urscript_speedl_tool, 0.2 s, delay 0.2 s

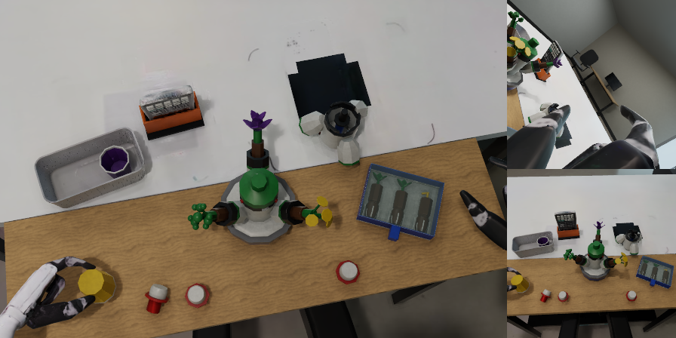R 316 752 259, -81 -4 58, 37 -81 46, 58, tips 1 85 170, 0 157 180, -12 94 122, -29 102 125, -46 105 121. L -262 915 143, 87 49 8, -9 1 100, 40, tips -3 101 159, -3 164 162, 11 110 106, 31 106 108, 49 108 108. Camera 1005, 0 94 35, 100 0 0

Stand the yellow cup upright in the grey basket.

speedl(in_tool([0.000, 0.000, 0.000, 0.00, 0.00, 0.00]), a=5) # right
rq_move(85) # right
set_thumb([0.000, 0.000, 0.000]) # right
set_index([0.000, 0.000, 0.000]) # right
set_middle([0.000, 0.000, 0.000]) # right
set_ring([0.000, 0.000, 0.000]) # right
set_little([0.000, 0.000, 0.000]) # right
speedl(in_tool([-0.008, 0.004, -0.003, 0.02, 0.00, -0.02]), a=5) # left
rq_move(255) # left
set_thumb([0.000, 0.000, 0.000]) # left
set_index([0.000, 0.000, 0.000]) # left
set_middle([0.000, 0.000, 0.000]) # left
set_ring([0.000, 0.000, 0.000]) # left
set_little([0.000, 0.000, 0.000]) # left
